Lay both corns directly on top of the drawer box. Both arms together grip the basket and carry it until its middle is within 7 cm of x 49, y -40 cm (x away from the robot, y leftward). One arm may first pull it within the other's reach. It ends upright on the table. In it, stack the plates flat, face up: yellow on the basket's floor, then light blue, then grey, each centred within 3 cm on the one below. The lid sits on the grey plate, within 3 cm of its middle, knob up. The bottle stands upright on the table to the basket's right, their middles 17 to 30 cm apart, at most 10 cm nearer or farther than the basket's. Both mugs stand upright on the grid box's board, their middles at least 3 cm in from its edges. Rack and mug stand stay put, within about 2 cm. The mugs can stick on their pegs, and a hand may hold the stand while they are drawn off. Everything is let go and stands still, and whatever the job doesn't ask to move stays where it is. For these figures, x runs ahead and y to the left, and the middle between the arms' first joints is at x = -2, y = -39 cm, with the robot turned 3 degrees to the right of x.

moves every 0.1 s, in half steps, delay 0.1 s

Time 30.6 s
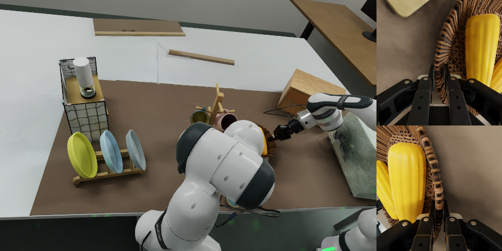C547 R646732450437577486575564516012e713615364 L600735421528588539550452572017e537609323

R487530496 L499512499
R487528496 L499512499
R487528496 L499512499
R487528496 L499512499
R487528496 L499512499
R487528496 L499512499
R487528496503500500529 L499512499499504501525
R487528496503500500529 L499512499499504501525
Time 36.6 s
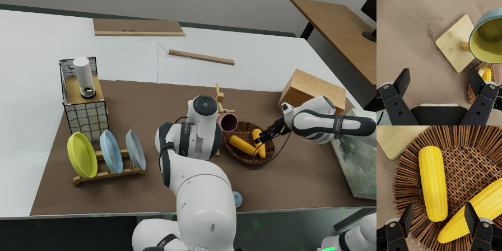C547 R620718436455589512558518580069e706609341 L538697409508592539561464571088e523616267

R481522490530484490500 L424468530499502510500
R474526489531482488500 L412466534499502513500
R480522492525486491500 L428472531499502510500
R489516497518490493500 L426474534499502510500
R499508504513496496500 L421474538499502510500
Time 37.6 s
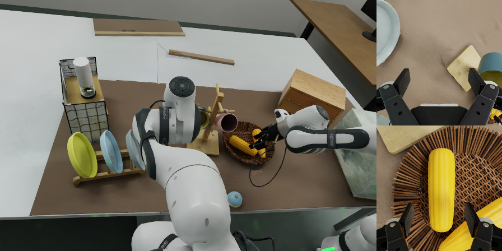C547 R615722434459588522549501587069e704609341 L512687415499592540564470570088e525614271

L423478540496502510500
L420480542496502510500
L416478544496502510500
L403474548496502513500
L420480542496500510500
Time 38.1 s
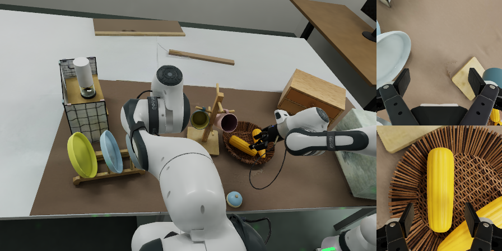C547 R615722434459588523549500587069e704609341 L500682419496591540566472570088e525612275

L419480544496500510500
L415480548496502513500
L403476551496502513500
L419484544496500510500
L416484547496500510500
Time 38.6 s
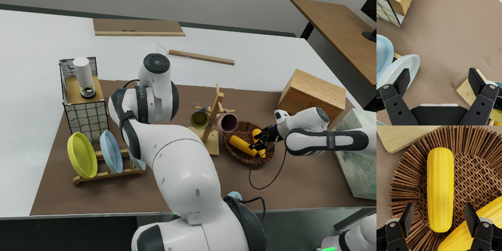C547 R615722434459588523549500587069e704609341 L487677424492591541567475569088e524610282

L412482548496500513500
L400478551495500514500
L417484545495500511500
L415484548495500511500
L410482553496502513500
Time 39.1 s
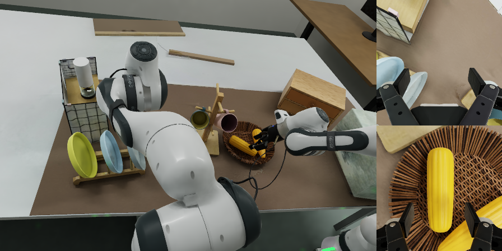C547 R615722434459588523549500587069e704609341 L475673429488590541568478570088e522608289

L399478556495502514500
L416486547496500513500
L415486551495500511500
L412484554496500513500
L401480557495500514500
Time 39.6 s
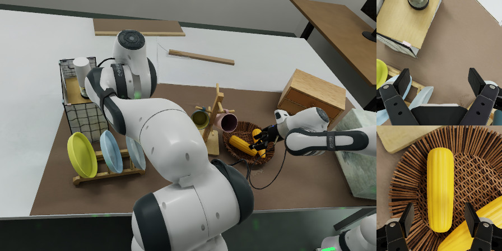C547 R615722434459588523549500587069e704609341 L462668434483590541570481569088e520607297

L419486550495500511500
L416486552495500511500
L413486555495500511500
L403482560496500513500
L422488552496500510500
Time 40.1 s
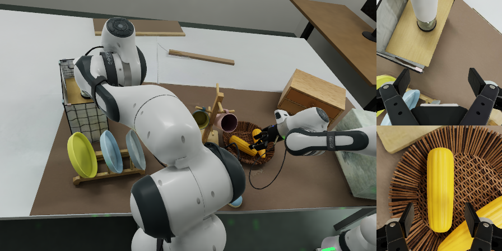C547 R615722434459588523549500587069e704609341 L450664440478588541571485569088e518607306

L420488557496500510500
L422488558497500509500
L418486559497500509500
L423488557496500507500
L433492552496500507500
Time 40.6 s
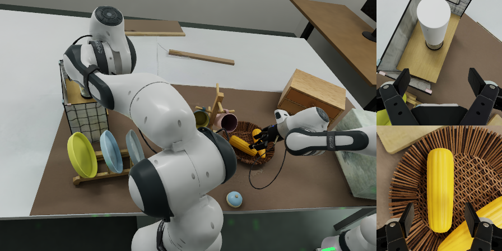C547 R615722434459588523549500587069e704609341 L437659445473587541571489569088e516608315

L443494548496502507500
L450498543497502506500
L457500539
L461502535
L465502533
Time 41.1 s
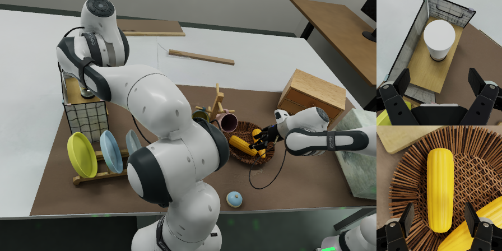C547 R615722434459588523549500587069e704609341 L429657450471587541572491569088e514609323

L467502532496500504500
L468504530
L471506530
L476508527
L479510524
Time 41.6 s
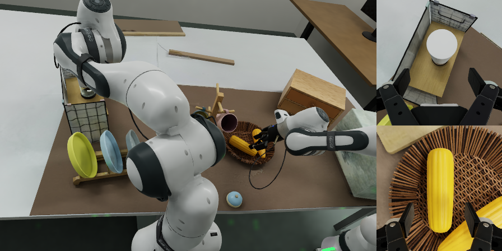C547 R615722434459588523549500587069e704609341 L426656451470587540572493569088e513610326

L483510523
L485510521
L486510520
L486510520
L489510517
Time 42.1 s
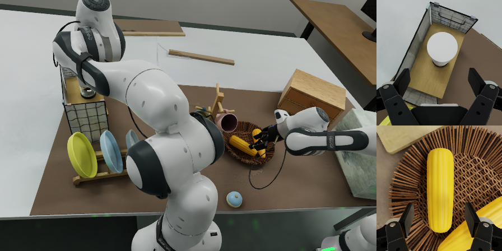C547 R615722434459588523549500587069e704609341 L425656452470587540572493569088e512610328

L492508514
L497504509
L501498504
L504496499
L506496497
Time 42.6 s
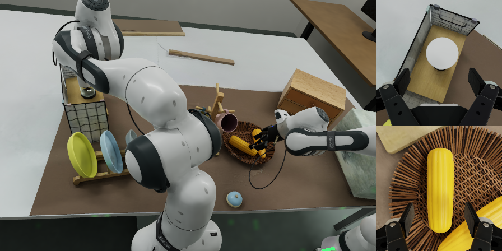C547 R615722434459588523549500587069e704609341 L423657455469587539572494569088e511612331

L504498496
L504500496
L504500496
L504500496
L504500496
L504500496
L504500496
L504502496
L504502496
L503504497
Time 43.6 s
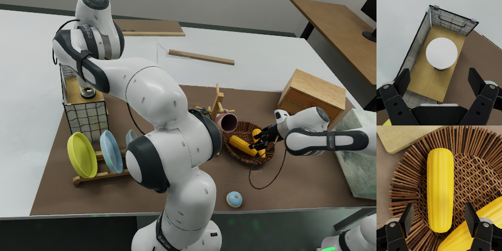C547 R615722434459588523549500587069e704609341 L424656455469587539572494569088e512611331

hold
hold
hold
hold
hold
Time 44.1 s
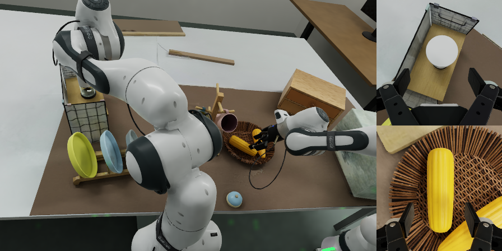C547 R615722434459588523549500587069e704609342 L424657454470587539572494569088e512611330

hold
R492518506 L492518511
R482536510 L482538522
R475550515 L476552530
R469556520 L470556534
R468554525 L465552536
R471546525 L465542530
R475534523 L468530525
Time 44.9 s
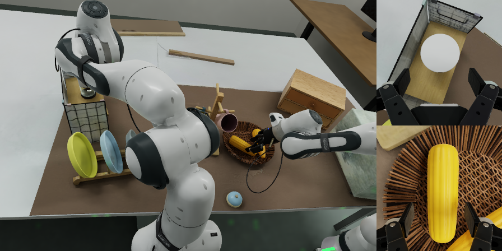C547 R613729434460589522548500588069e702611348 L423665457471588539572493569088e511613333

R478526520 L471522522
R481520517 L472518520
R480520514 L472516520
R482520516 L472518520
R483520514 L472516520
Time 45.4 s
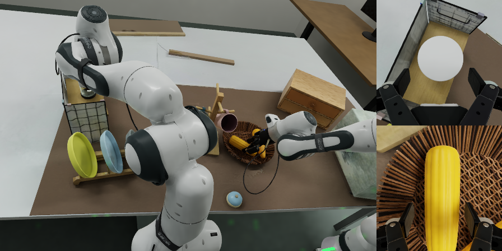C547 R610733436460589521548501588069e701612354 L422669459471588539572493569088e510614336

R486514514 L473512519
R488510513 L475508517
R490504510 L478500515
R493500510 L479496513
R494500509503504503460 L482496510501500504460
